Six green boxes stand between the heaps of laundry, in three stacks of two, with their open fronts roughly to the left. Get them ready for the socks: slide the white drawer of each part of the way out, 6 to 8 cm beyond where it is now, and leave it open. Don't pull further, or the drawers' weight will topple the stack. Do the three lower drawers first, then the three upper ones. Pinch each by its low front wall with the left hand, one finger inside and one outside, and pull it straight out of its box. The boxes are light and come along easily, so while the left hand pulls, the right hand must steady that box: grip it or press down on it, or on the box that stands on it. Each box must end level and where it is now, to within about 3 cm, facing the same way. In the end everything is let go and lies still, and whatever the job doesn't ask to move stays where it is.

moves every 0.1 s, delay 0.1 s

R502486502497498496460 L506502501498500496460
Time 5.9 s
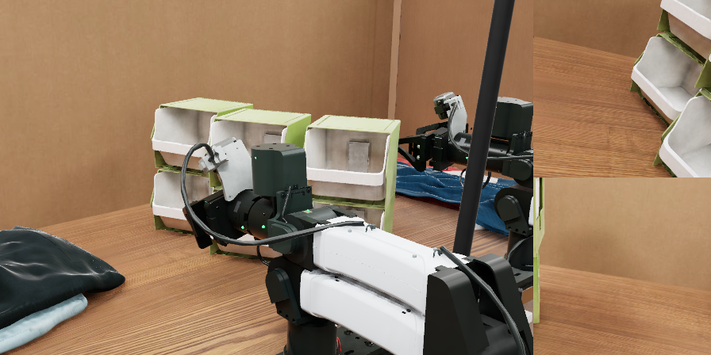C516 R569573567425495566566489574094 L484584500448511585579470553095

R504471503494496491460 L511503502497500493460
R503465502495495492460 L510497501499499494468
R497454496497492493460 L509487499501496492486
R494456494495490490460 L512485498500495489493
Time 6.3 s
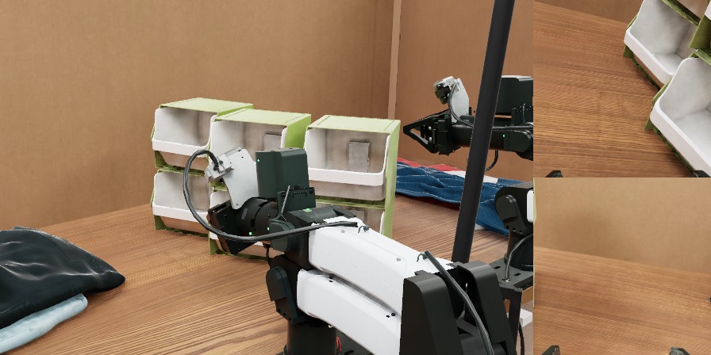C516 R571568569425507566565489575033 L489590501452522585579468553047

R494453496495491490477 L513486499500495488500
R492450494496491490500 L511489499499493487500
R489452491496491490500 L511492498499492486500
R488452492496492490500 L511492499499492485500
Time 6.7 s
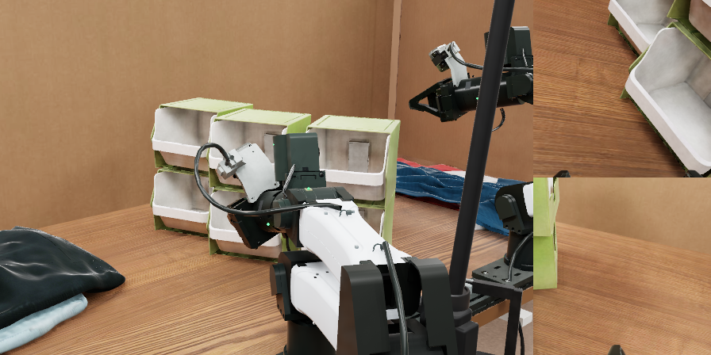C516 R570555568423525559558490581000 L496591502457533584576462553045

R484454489496493490500 L510490499499492485500
R481457488496495489500 L511490500499492484500
R481460489496497489500 L512490501500492485500
R479468489495500489500 L514491503500493484500
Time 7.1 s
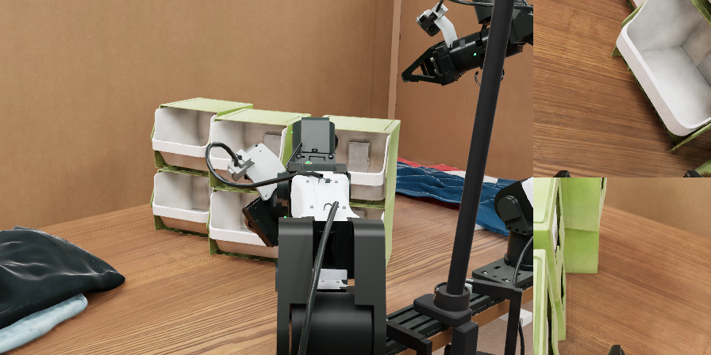C516 R564542561420540545545490589000 L503592502462545581569456558045

R475476488494501489500 L514492503500493484500
R473482486494502489500 L515492504499493484500
R473494487493504489500 L517492505499494483500
R472504486493504489500 L519493506499494482500
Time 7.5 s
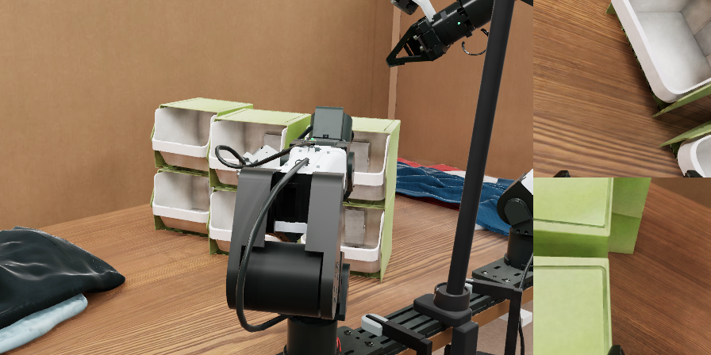C516 R555536553424555535535490593000 L509594502468556576560450562045

R475508488493504490500 L519493506499494483500
R480517491493503490500 L521494506499495482500
R485524493492502490500 L523494506498496481500
R488527493492500491500 L523495506498497482500
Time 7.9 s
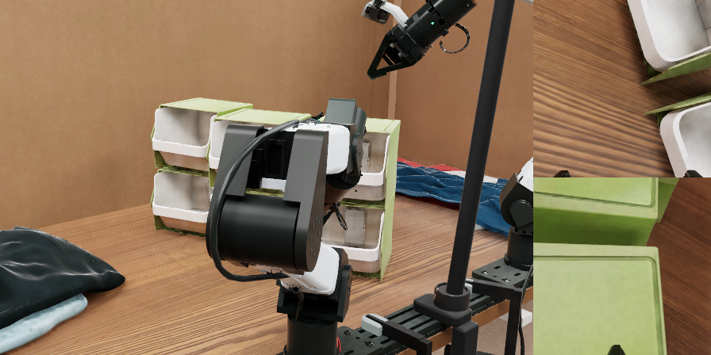C516 R547542548433569529533493594000 L515595502474565572550446567045

R491534494491498490500 L528496507497498480500
R494539493490496488500 L530497507496498479500
R496531494492496491500 L525496506497498482500
R497527496494497494500 L525496506496498482500
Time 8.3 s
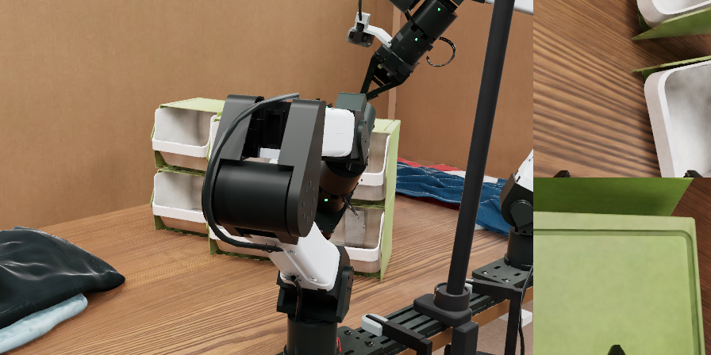C516 R544552546442578522531496595000 L522596503485572567539442571045

R499523498497499497500 L525496506496498483500
R499520499 L526496506496499483500
R500512499 L519495505498499487500
R500509499 L515493505499499489500
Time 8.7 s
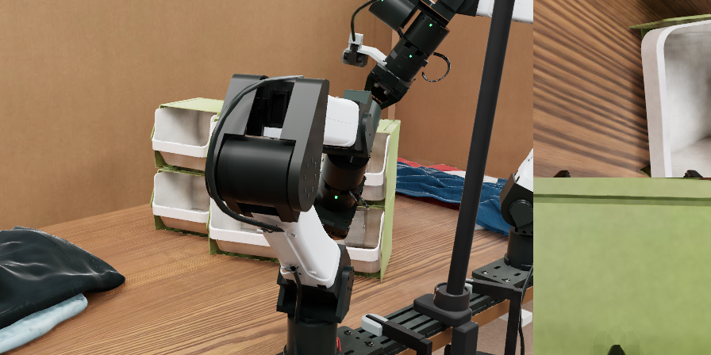C516 R544559546445581519529497596000 L529597504495578563530441575045

R500510499 L514492506500500491500
R501513499 L513492506500500492500
R501516499 L512492507500500493500
R502519499498499497500 L512491507501499493500
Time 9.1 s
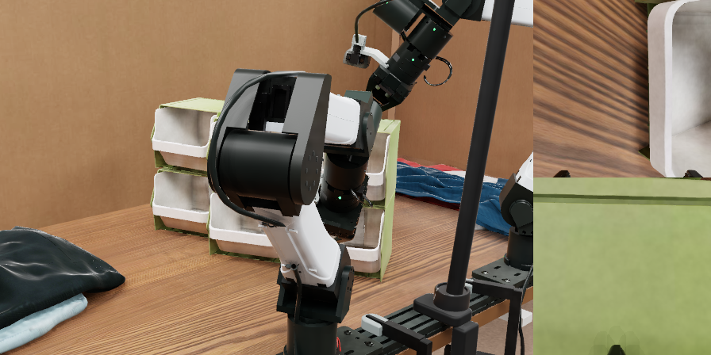C516 R544560546442579520529497596000 L531598503500580560526442577045

R502521498497499496500 L512490508501499493500
R503523498497500495500 L511490508501500493500
R503521498497500494500 L509489508502500495500
R504520498497500494500 L507489507502500496500
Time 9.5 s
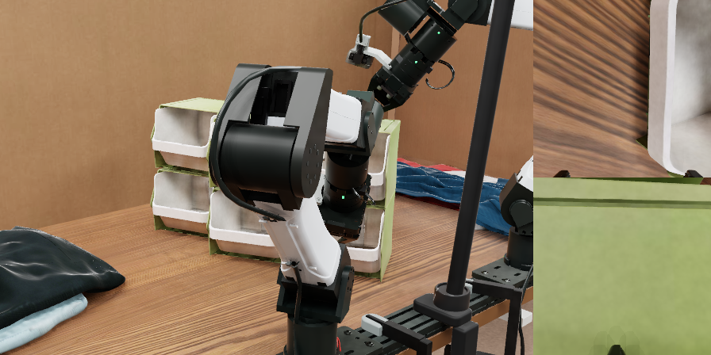C516 R544560546439576521529498596000 L533599503504581558523442578045

R503520498497499493500 L505489507503499497500
R504520498497499493500 L505489507503499497500
R503520498497500493500 L505489507503499498500
R503520498497500493500 L504491506
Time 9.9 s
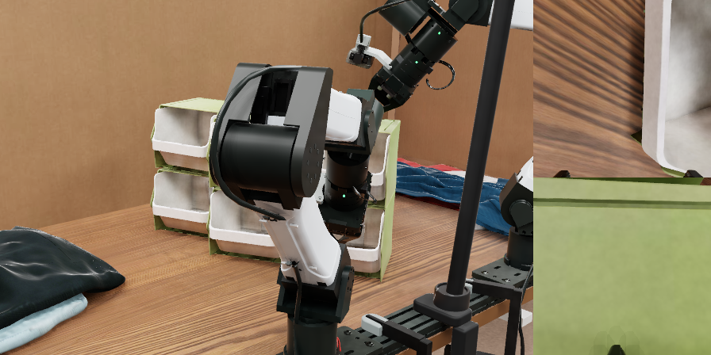C516 R544560546439576521529498596000 L534598504505580559522441578045

R504520498497500493500 L502495503
R504520498497500493500 L500498501
R503520498497499493500
R504520498497500493500
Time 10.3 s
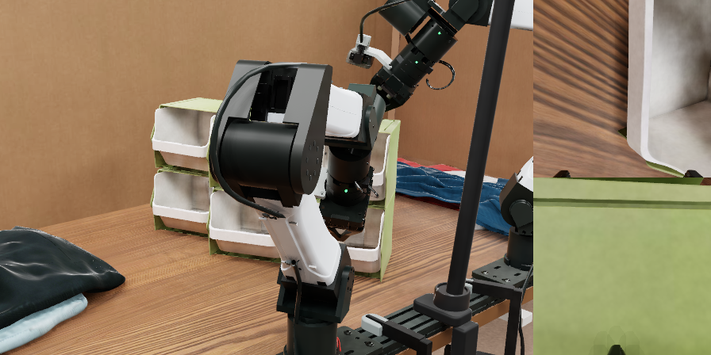C516 R544560546439576521529498596000 L535596505506580560521440577045

R503522498497500493507 L500510511
R503523498497500493500 L499522520
R504524498497500493500 L497531517
R504525498497500493500 L493544511494501503500
R504527498496499492500 L494547512495502503500
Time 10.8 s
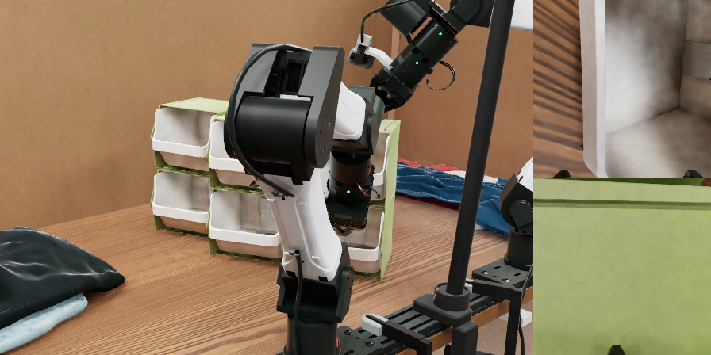C516 R544560546438575521529498596000 L537598514507576565518435574045

R504528498496499492500 L494544509495502503500
R504528498496499491500 L494544504493503503500
R504528498496500491500 L495541505494502503500
R504528498496500490500 L495535501494502503500
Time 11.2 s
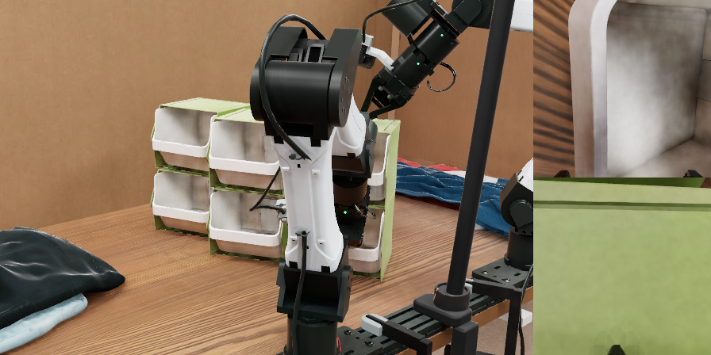C516 R544560546437574521529498596000 L537608522506576565519435574045

R504528498496500490500 L494531494493502503500
R504527498496499490500 L493520491495502502495
R504527498496499490500 L493517489495502502495
R504527498496499490500 L494515488495502502494
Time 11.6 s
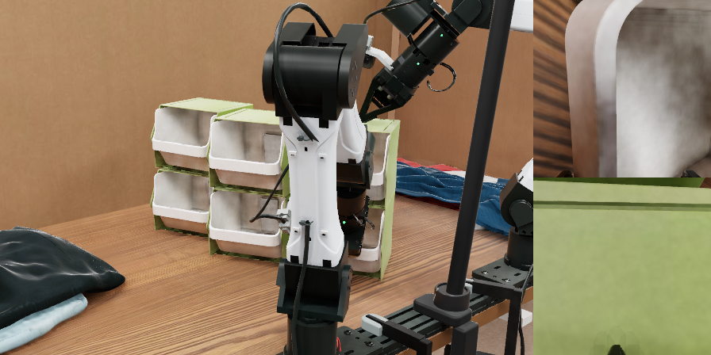C516 R544560546436574521529498596000 L537613525506577564520437575042

R504527498496500490500 L494515488496501502494
R504527498496500490500 L494514488496501502494
R504527498496500490500 L494514488496501502494
R504527498496499490500 L495511491496501502494
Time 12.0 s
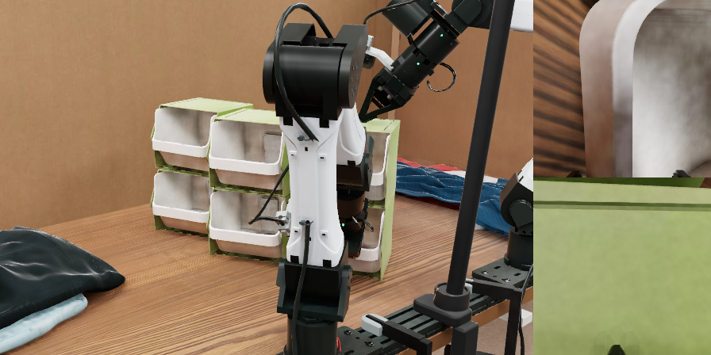C516 R544560546436574521529498596000 L537614524506578563520438575035

R504527498496499490500 L497507494498501501494
R504527498496500490500 L499504497499501500494
R504528498496500490500 L499503498499500500494
R504527498496500490500 L500500500500500500494
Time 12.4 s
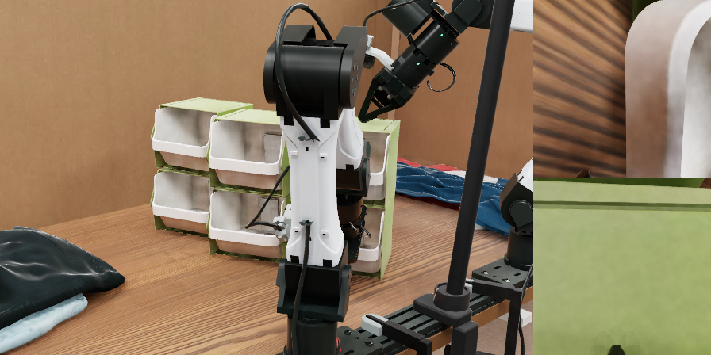C516 R544560546436574521529498596000 L536617522506579561522440577028

R504527498496499490500 L500500499500500500494
R504527498496499490500 L500500499499500500494
R504528498496500490500 L500501499499500500494
R504527498496500490500 L500500499500500500494
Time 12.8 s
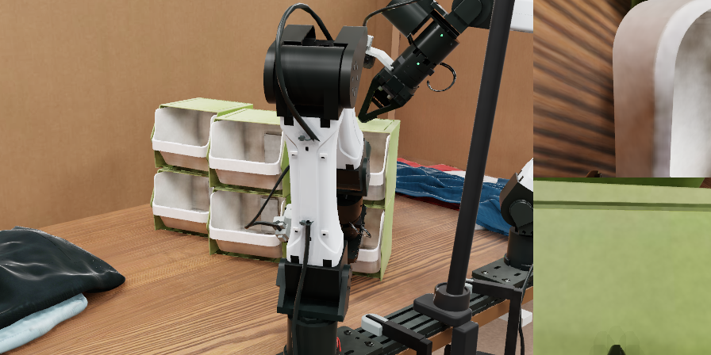C516 R544560546436574521529498596000 L536616522506579561522439577021

R504528498496500490500 L500500500500500500494
R504527498496499490500 L500500500500500500494
R504527498496499490500 L500500500500500500494
R504527498496500490500 L500500500500499500495
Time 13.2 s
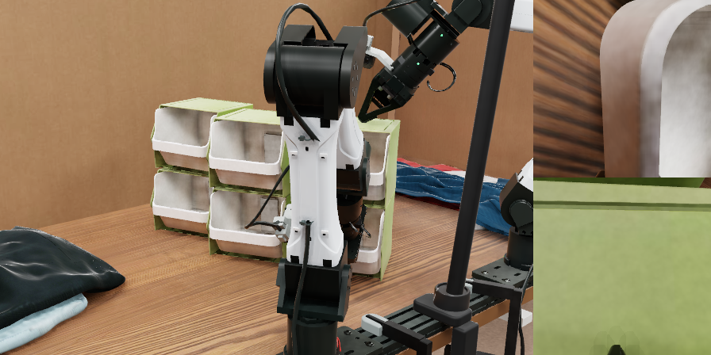C516 R544560546436574521529498596000 L536617522506579561522439577015

R504528498496500490500 L500500500500500500495
R504527498496500490500 L500500500500499500495
R504527498496499490500 L497500492500500500507
R504527498496499490500 L495500484
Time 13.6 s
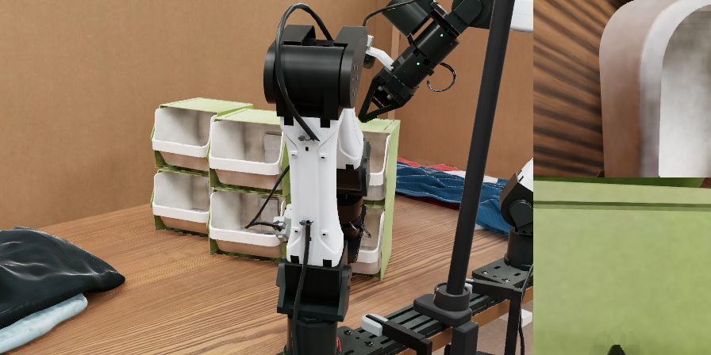C516 R544560546436574521529498596000 L536617522506579561522439577015

R504527498496499490500 L492501474
R504527498496500490500 L490501470
R504527498496500490500 L491501472
R504527498496500490500 L492500476
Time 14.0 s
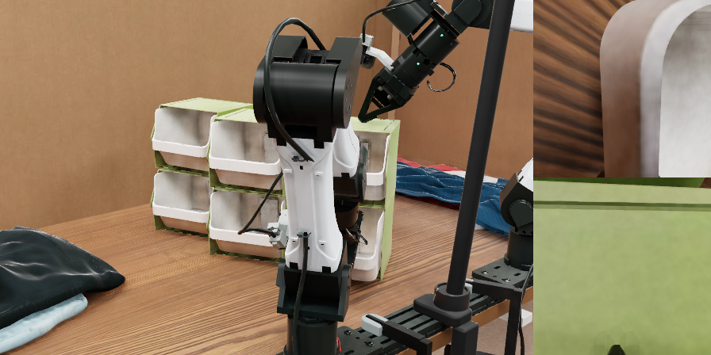C516 R544560546436574521529498596000 L533617514506579561522440577015

R504527498496499490500 L494501483
R504527498496499490500 L496501487
R504527498496500490500 L498500492
R504527498496500490500 L498500494
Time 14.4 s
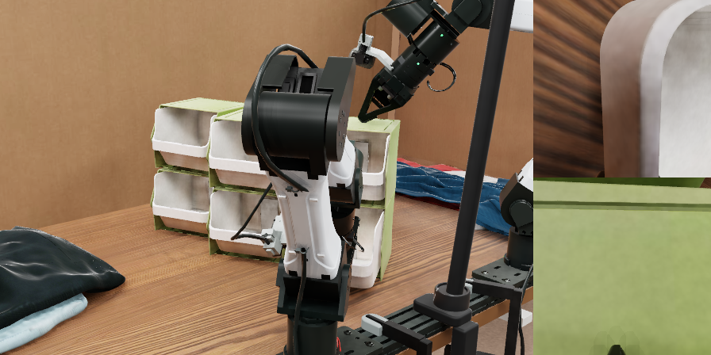C516 R544560546436574521529498596000 L531617508506579561521440577015

R504528498496500490500 L499500496
R504527498496499490500 L499501497
R504528498496499490500 L500500498500500500538
R504527498496500490500 L500500499500500500538
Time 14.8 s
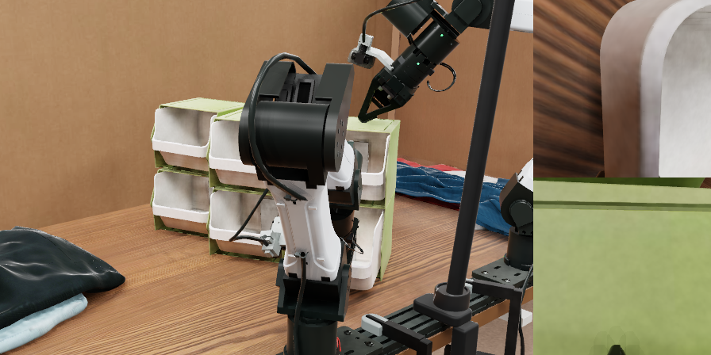C516 R544560546436574521529498596000 L530617506506579561521440577023

R504527498496500490500 L500499500501500500520
R504527498496500490500
R504527498496499490500
R504527498496499490500 L500499501
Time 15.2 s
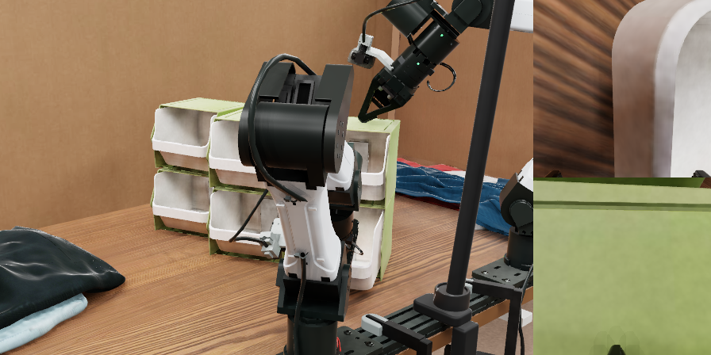C516 R544560546436574521529498596000 L530617506506580560521440577051

R503512498496500490500 L500492499
R502498499496500490500 L499485498
R499482500497500492500 L499478498
R496479501498500497500 L501475505503500499500
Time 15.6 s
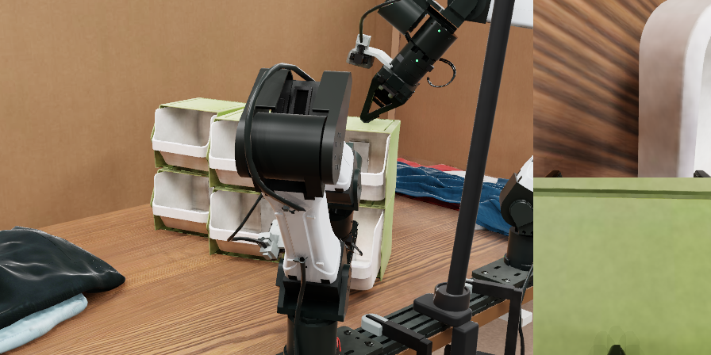C516 R545560545443580519529498596000 L530617503505581558522442579051

R481475507500500502500 L499467505505500499500
R471473511501500505500 L496462500506500499500
R475481510500500504500 L497466502507500499500
R472489512500501503500 L493465506508500499495
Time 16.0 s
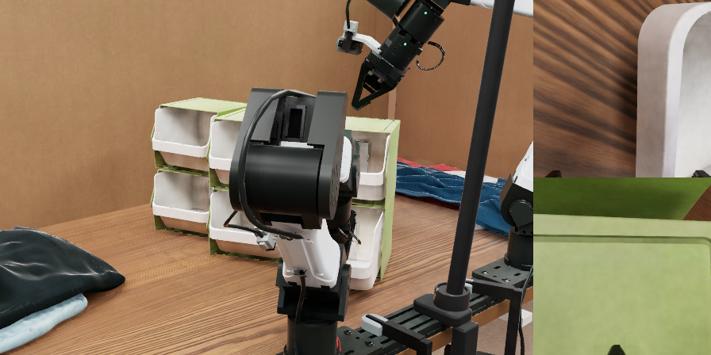C516 R540554547444581519529498596000 L528611500505581558521442579051

R465489514501501505500 L487466503505500499495
R461490516501501505500 L485463503506501499494
R461494517501501504500 L483466510507503500495
R459494519501501505500 L480472514507505500500
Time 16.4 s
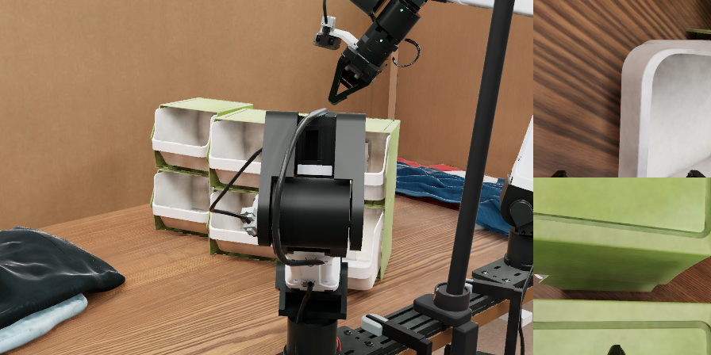C516 R530553551442579520530498595000 L522604499502580560517440578046

R460493518501501505500 L480478514505506501500
R460496518501501505500 L481482518505508501500
R459497518501501505500 L481483523506508501500
R461497518501501505500 L481483524506507501500
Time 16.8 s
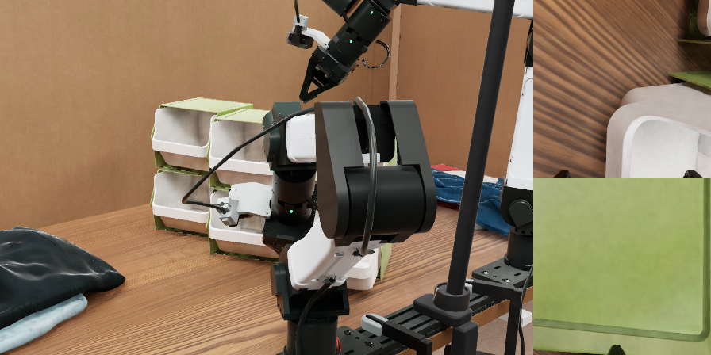C516 R517553556439576522531498595000 L513602502500579562516439578044

R464504517501501505500 L479483528506507501500
R466509516501501505500 L475483533507506501500
R476508512500501503500 L481483528506506501500
R487512507 L484485526505505501500
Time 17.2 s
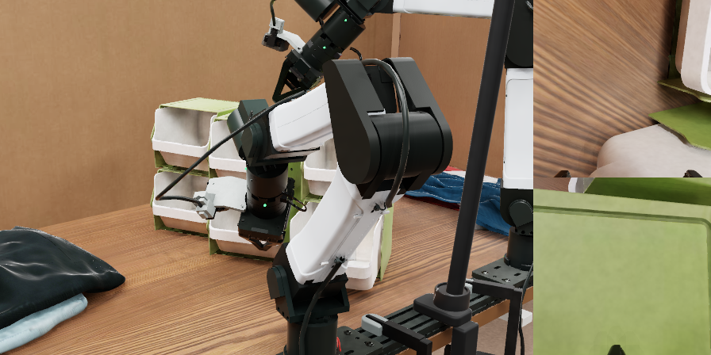C516 R506555560436573523532498595000 L505602508502578563517438577044

R493511505 L485484527506504502500
R496513504 L482481528507503502500
R500517503 L484483524506503502500
R501515503 L487484521506502502500
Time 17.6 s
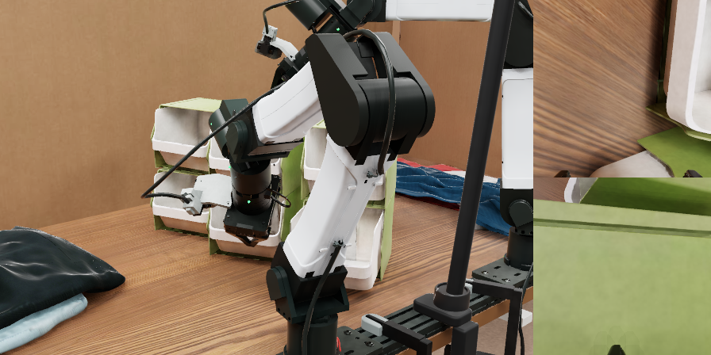C516 R504558561435572524532498595000 L500602514503578563518438576044

R501513502 L489484520506502502500
R503513502 L490484519505502502500
R504516501 L489484518505501502500
R504519501 L489484518505501502500
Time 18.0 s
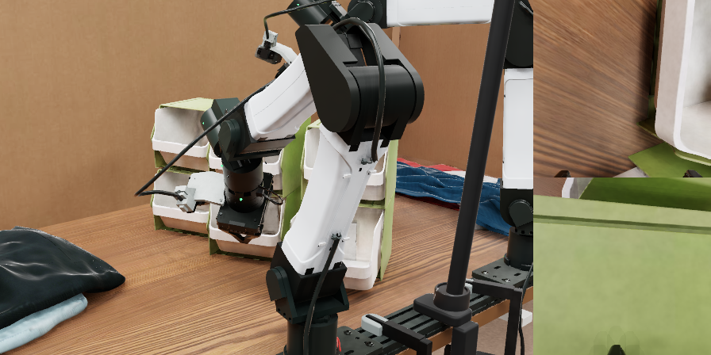C516 R503560562433570524532498595000 L498602517504577563519437575044

R505521501498500497500 L490484517505501502500
R505524501498500496500 L490485517505501501500
R505523501497500495500 L492485514505501501500
R505523501497500494500 L493485512505501501500
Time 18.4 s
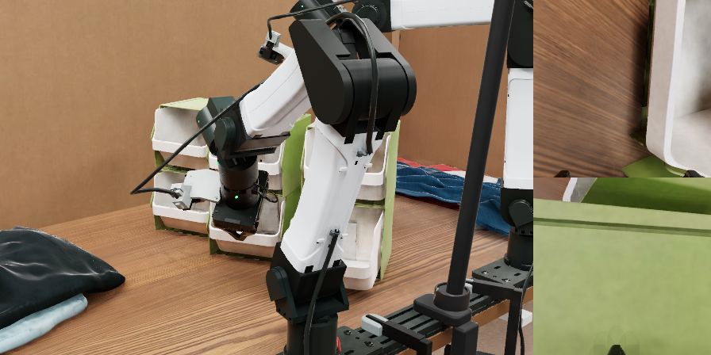C516 R504559561431568525532498595000 L496602519503577564519437575044

R505523501497500494500 L495484511505501502500
R505523501497500494500 L495484511505501502500
R505523501497500493500 L495485511505501502500
R505523501497500493500 L495485511505501502500
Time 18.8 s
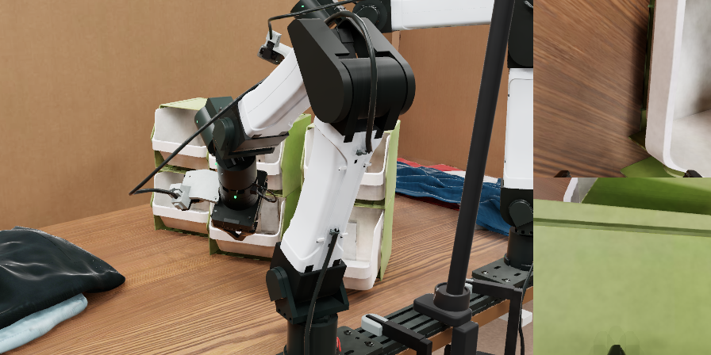C516 R504559561431568525532498595000 L496601520503577564519436575044

R504522501498501494500 L496488509504501501500
R504522501498501494500 L498494505
R504522501498501494500 L499498502
R504522501498501493500
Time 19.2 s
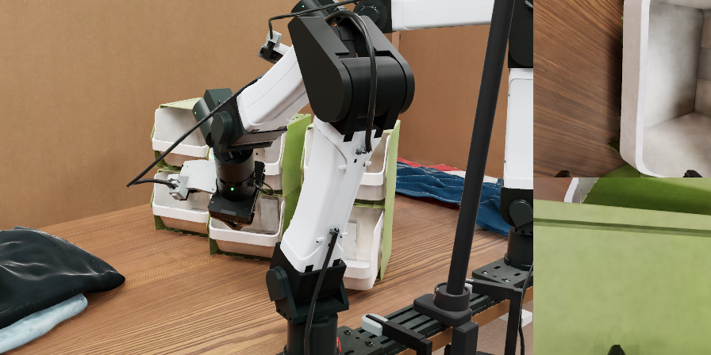C516 R504559561430567524532499595000 L495598522503574567520434572044

R504522501498501493500
R503521501498501494500
R503521501498501494500
R504521501498500494500
R504521501498501494500 L499511510501500501500
R504522501498501493500 L499522520
R504521501498501493500 L502526514
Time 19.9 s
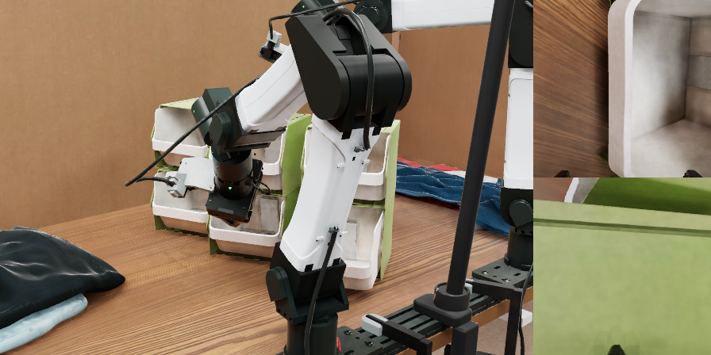C516 R504559561430567524532499595000 L493598526502571570522431569044

R503521501498501494500 L505534511495500498500
R503521501498501494500 L504536515497499499500
R503521501498500494500 L505534510496499498500
R504521501498501493500 L507536506494498497500
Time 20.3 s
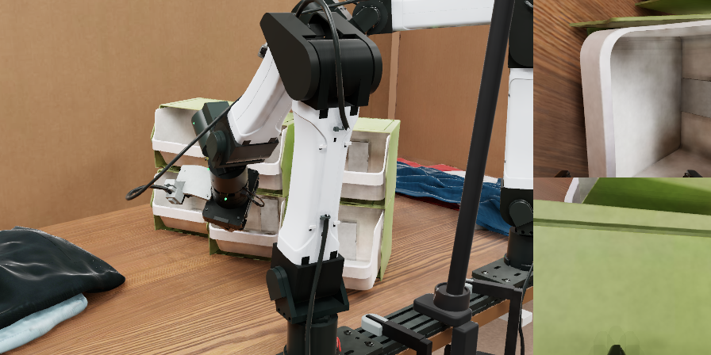C516 R504559561430567524532499595000 L491604534502569572524430567044

R504521501498501493500 L507534509495498498500
R503521501498501494500 L508531506495498497500
R503521501498501494500 L507525501494497497500
R503521501498501494500 L504513499496497498495
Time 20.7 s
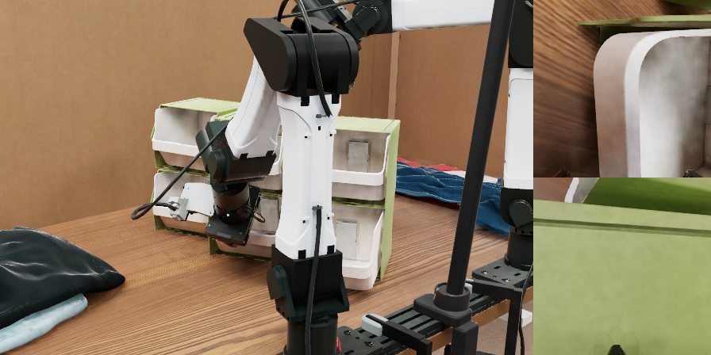C516 R504559561430567524532499595000 L492612539504571570524431568044

R504521501498501493500 L504508498497498499495
R504521501498501493500 L503506498498498500494
R503521501498501494500 L503505498498498500494
R503521501498501494500 L503505498498498499494
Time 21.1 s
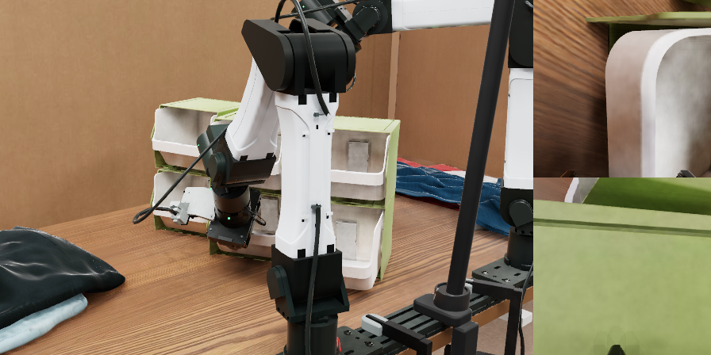C516 R504559561430567524532499595000 L493614539504572570523431569038

R503521501498501493500 L503506497498498499494
R504521501498501493500 L503505497498499499494
R503521501498501494500 L502505497498499499494
R503521501498500494500 L502504497499499500494
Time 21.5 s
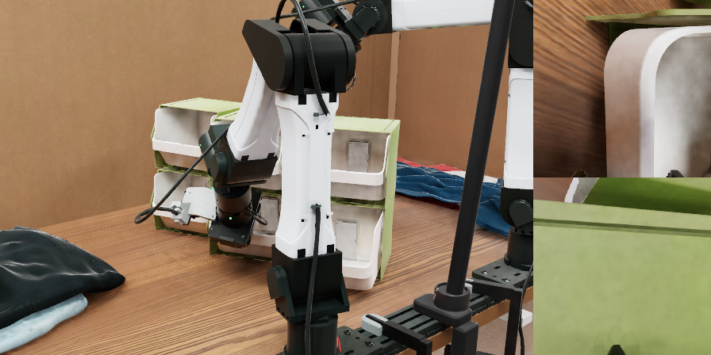C516 R504559561430567524532499595000 L493614539503572570522432570031

R503521501498500493500 L502504497499500500494
R504521501498501493500 L501504497499500500494
R503521501498501494500 L501504496499500499494
R503521501498501494500 L501504496499500499494
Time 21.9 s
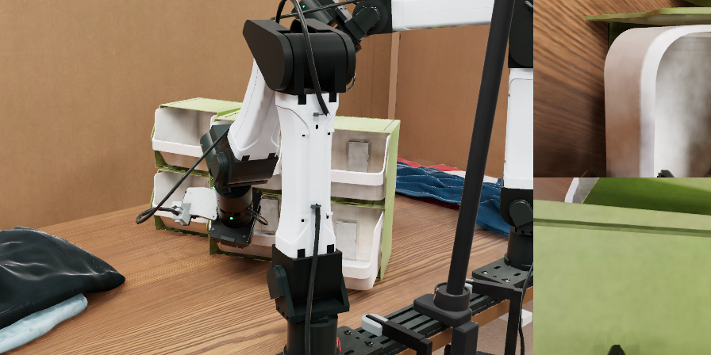C516 R504559561430567524532499595000 L493614539502572569522432570024

R504521501498501493500 L501503497499500500494
R504521501498501493500 L500502498499500500494
R503521501498501494500 L500502498499500500494
R503521501498501494500 L501502497499500500494
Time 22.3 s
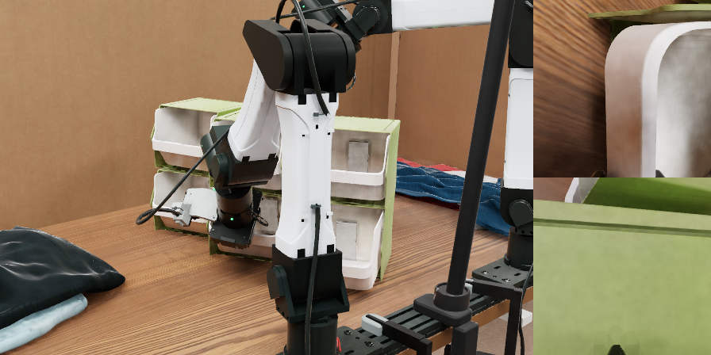C516 R504559561430567524532499595000 L493614539503572569522432570017

R503521501498501493500 L501502498499500500494
R504521501498501493500 L501502497499500500495
R503521501498501494500 L500502498499500500495
R503521501498501494500 L498502490499500500507
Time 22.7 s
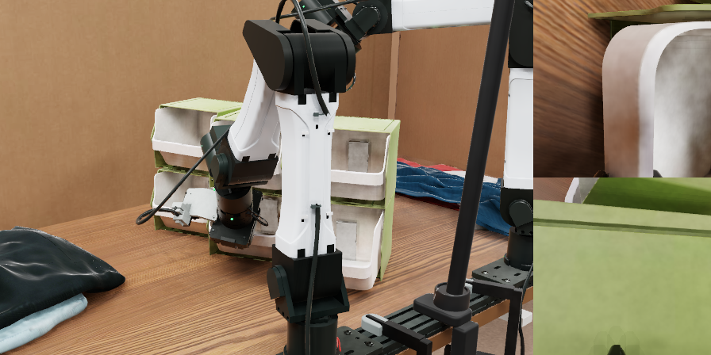C516 R504559561430567524532499595000 L493614539503572569522432570016

R503521501498501493500 L495502482
R503521501498501493500 L493503472
R503521501498501494500 L491503468
R503521501498500494500 L492503469
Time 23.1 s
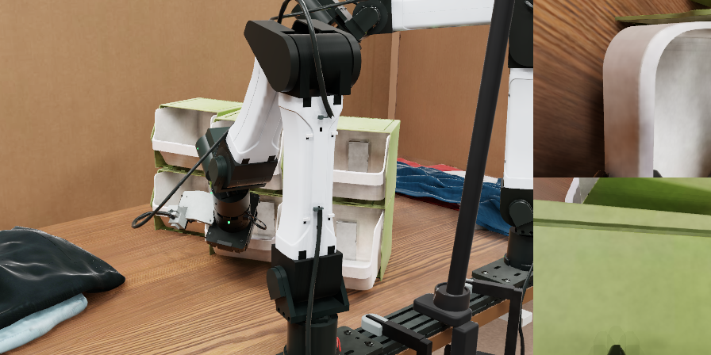C516 R504559561430567524532499595000 L491614534501572569521432570016

R503521501498500493500 L493502473
R504521501498501493500 L496502479
R503521501498501494500 L497502484
R503521501498501494500 L499502489
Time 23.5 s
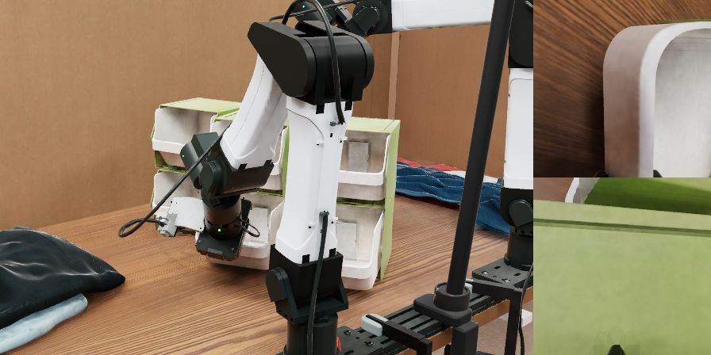C516 R504559561430567524532499595000 L488614526501572569521432570016

R504521501498501493500 L500502491
R504521501498501493500 L501502493
R503521501498501493500 L501502494
R503521501498501494500 L501502496500502499536
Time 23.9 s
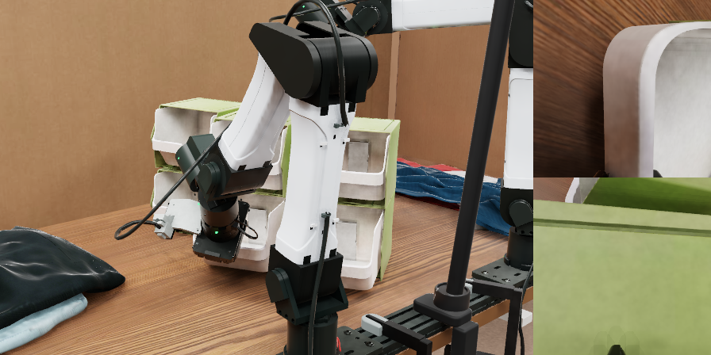C516 R504559561430567524532499595000 L488614524501572569521432570016

R503521501498501494500 L502502496500502499536
R503521501498501493500 L500498500501502500519
R503521501498501493500 L498494504502502501500
R503521501498501494500 L498494504
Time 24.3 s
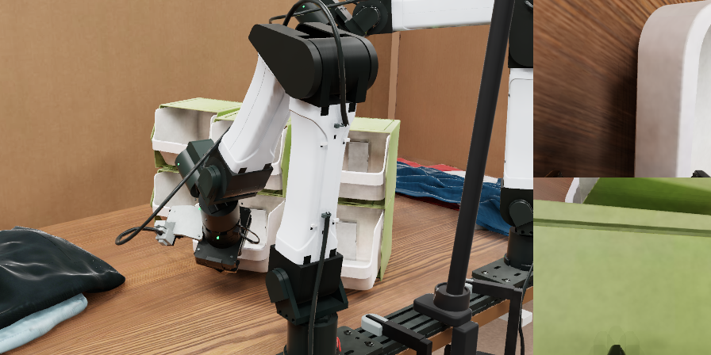C516 R504559561430567524532499595000 L489617521503574567521434572050

R503521501498501494500 L497494505
R502499500498501493500 L496482502
R500478500498501493500 L495471499
R488470511500502499500 L490459497504500503500
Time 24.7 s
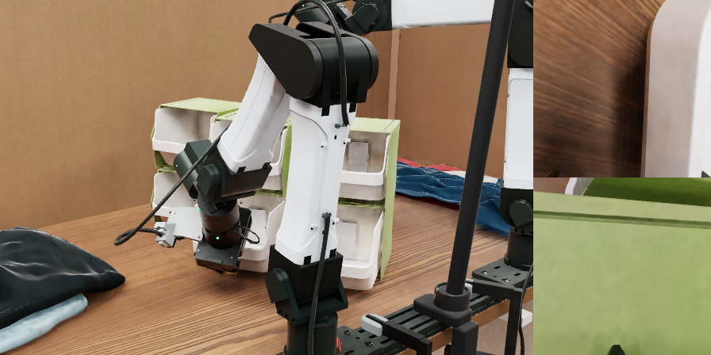C516 R505560561434572523532499595000 L490616520505576565520435574050

R472464522504503508500 L485452498507501505500
R467467531505504512500 L480456502506502505495
R466472535505504512500 L477459507505503504495
R469477532505504511500 L477464510505503504494
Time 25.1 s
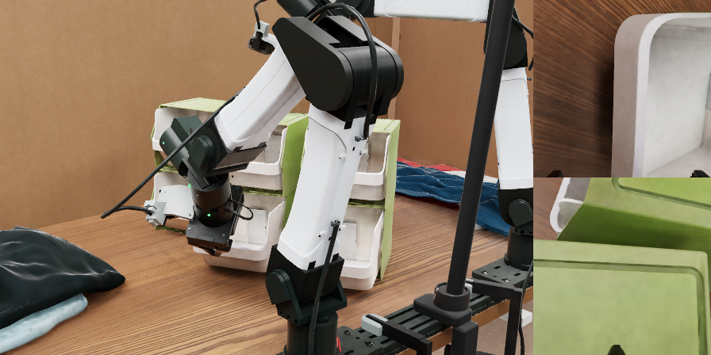C516 R499556567435572525534499594000 L486605517504575566519435573048

R469479531505504511500 L476474518504503504500
R467478532506504512500 L476485525502503503500
R469477531506503512500 L478490526501503502500
R470481532505503512500 L479492528501502502500
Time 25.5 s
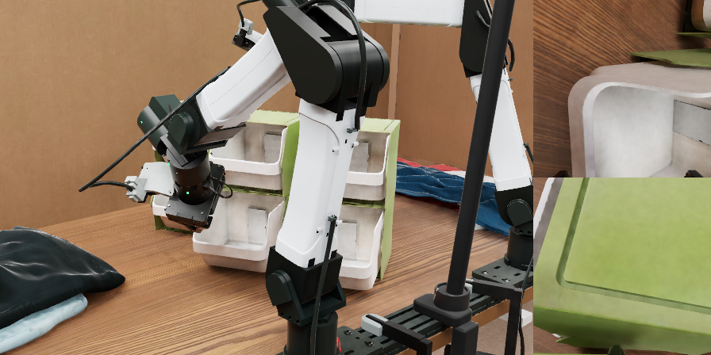C516 R490555577431566530538499592000 L478599522504573568522433571045

R468483533505503512500 L479492531502502502500
R470483530505503511500 L481493531502502502500
R473489526505503510500 L482493535502502503500
R475492523505503511500 L481492540502502503500
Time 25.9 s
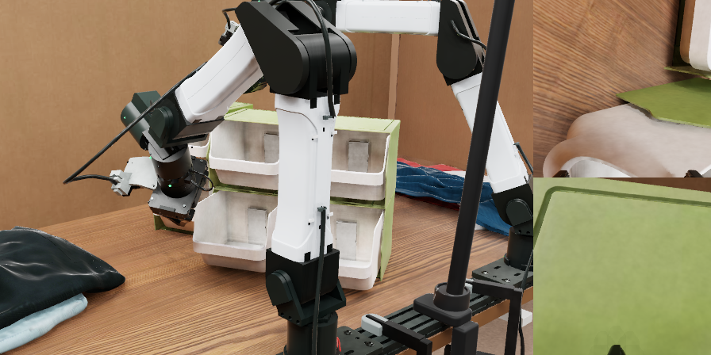C516 R482557587428560534542498591000 L471599530505574567523434571045

R481490518505502510500 L486492535502502503500
R489495511503502507500 L487494533501501503500
R494500506502501504500 L488494531
R497506504 L488495531
